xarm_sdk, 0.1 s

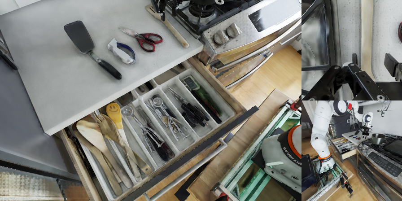R 641 -57 53, -19 4 -98, 21 98 0, 50. Camera 209 442 591, 33 -31 -89, -68 -73 0
arm.set_servo_cartesian([641.1, -57.2, 52.8, 179.9, -11.1, 168.0])
arm.set_gripper_position(482)

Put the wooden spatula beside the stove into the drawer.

arm.set_servo_cartesian([638.4, -57.2, 24.0, 180.0, -10.5, 168.5])
arm.set_gripper_position(487)
